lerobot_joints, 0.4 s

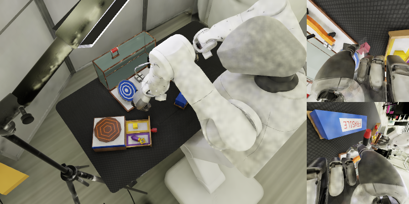R joints 110 -36 -47 91 -22 9 -16, 431 -75 96, -44 57 -69, -78 14 61, 20, tips -38 -84 196, -37 -111 197, -18 -77 99, 1 -78 93, 19 -85 82. L joints 125 -3 -81 99 45 -34 -30, 437 233 59, 4 -22 -98, 5 98 -21, 24, tips -45 82 195, -45 114 197, -21 74 101, -1 77 95, 18 83 84. Camera -48 557 1043, 40 -33 -86, -64 -76 0
{"right_j1.pos": 110.5, "right_j2.pos": -35.6, "right_j3.pos": -47.5, "right_j4.pos": 90.7, "right_j5.pos": -22.3, "right_j6.pos": 9.4, "right_j7.pos": -16.0, "right_grip.pos": 21, "right_thumb_x.pos": -38.0, "right_thumb_y.pos": -83.5, "right_thumb_z.pos": 196.4, "right_index_x.pos": -36.6, "right_index_y.pos": -110.8, "right_index_z.pos": 197.5, "right_middle_x.pos": -18.4, "right_middle_y.pos": -76.9, "right_middle_z.pos": 99.4, "right_ring_x.pos": 1.3, "right_ring_y.pos": -78.3, "right_ring_z.pos": 93.1, "right_little_x.pos": 19.0, "right_little_y.pos": -84.8, "right_little_z.pos": 81.8, "left_j1.pos": 125.2, "left_j2.pos": -2.7, "left_j3.pos": -81.3, "left_j4.pos": 98.8, "left_j5.pos": 44.6, "left_j6.pos": -33.9, "left_j7.pos": -29.9, "left_grip.pos": 25, "left_thumb_x.pos": -45.5, "left_thumb_y.pos": 81.6, "left_thumb_z.pos": 195.2, "left_index_x.pos": -44.6, "left_index_y.pos": 113.7, "left_index_z.pos": 196.5, "left_middle_x.pos": -20.9, "left_middle_y.pos": 74.0, "left_middle_z.pos": 101.2, "left_ring_x.pos": -0.9, "left_ring_y.pos": 76.6, "left_ring_z.pos": 94.7, "left_little_x.pos": 17.5, "left_little_y.pos": 83.0, "left_little_z.pos": 83.5}

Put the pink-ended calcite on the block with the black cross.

{"right_j1.pos": 110.5, "right_j2.pos": -35.6, "right_j3.pos": -47.5, "right_j4.pos": 90.7, "right_j5.pos": -22.3, "right_j6.pos": 9.4, "right_j7.pos": -16.0, "right_grip.pos": 0, "right_thumb_x.pos": -38.5, "right_thumb_y.pos": -82.7, "right_thumb_z.pos": 196.8, "right_index_x.pos": -36.5, "right_index_y.pos": -110.5, "right_index_z.pos": 197.4, "right_middle_x.pos": -18.4, "right_middle_y.pos": -76.9, "right_middle_z.pos": 99.4, "right_ring_x.pos": 1.3, "right_ring_y.pos": -78.3, "right_ring_z.pos": 93.1, "right_little_x.pos": 19.0, "right_little_y.pos": -84.8, "right_little_z.pos": 81.8, "left_j1.pos": 125.4, "left_j2.pos": -3.0, "left_j3.pos": -78.6, "left_j4.pos": 93.0, "left_j5.pos": 22.7, "left_j6.pos": -23.6, "left_j7.pos": -29.7, "left_grip.pos": 0, "left_thumb_x.pos": -45.5, "left_thumb_y.pos": 81.6, "left_thumb_z.pos": 195.2, "left_index_x.pos": -44.6, "left_index_y.pos": 113.7, "left_index_z.pos": 196.5, "left_middle_x.pos": -20.9, "left_middle_y.pos": 74.0, "left_middle_z.pos": 101.2, "left_ring_x.pos": -1.0, "left_ring_y.pos": 76.7, "left_ring_z.pos": 94.6, "left_little_x.pos": 17.5, "left_little_y.pos": 83.0, "left_little_z.pos": 83.5}
